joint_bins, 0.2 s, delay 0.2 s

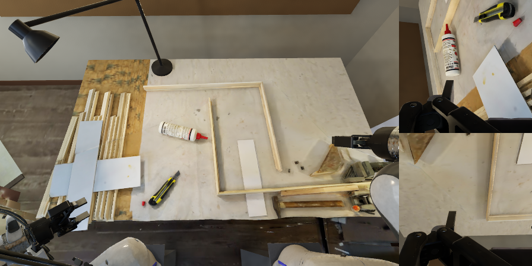R joints -4 -62 -8 -161 -3 126 -9, 345 -363 376, 45 1 -89, 1 100 2, 89. L joints 38 -6 43 -159 -40 100 60, 199 452 157, 56 -71 -43, -37 25 -89, 89. Camera 104 66 926, 44 0 -90, -1 -100 0

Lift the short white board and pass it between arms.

128 128 128 128 128 128 128 255 144 151 143 130 110 119 151 255
